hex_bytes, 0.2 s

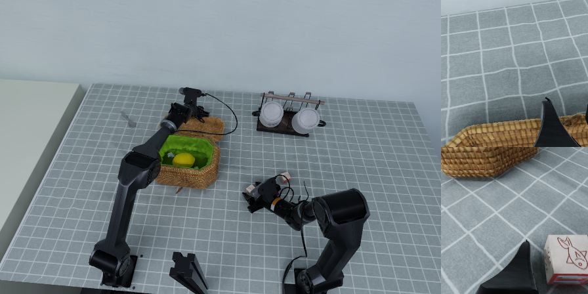R 123 890 382, -54 54 65, 78 1 63, 62. L -101 848 737, 17 73 67, 97 0 -25, 32. Camera 911, 0 84 54, 100 -1 0

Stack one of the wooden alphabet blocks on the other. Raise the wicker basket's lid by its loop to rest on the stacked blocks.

7FA7FE7FF8087F48056227FE7FD804800800800AF2
